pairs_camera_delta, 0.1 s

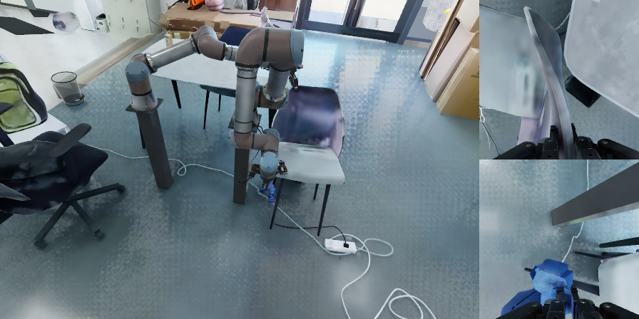R 145 112 1366, 8 34 94, 30 -90 31, 9. L 367 -451 1711, 33 87 36, -8 -35 93, 14. Camera 1634, 4 -71 -71

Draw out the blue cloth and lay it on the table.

R: rotation rx=-0.1 ry=+0.0 rz=+0.0 grip=-9 | L: position x=+0 y=+0 z=+0 grip=-14
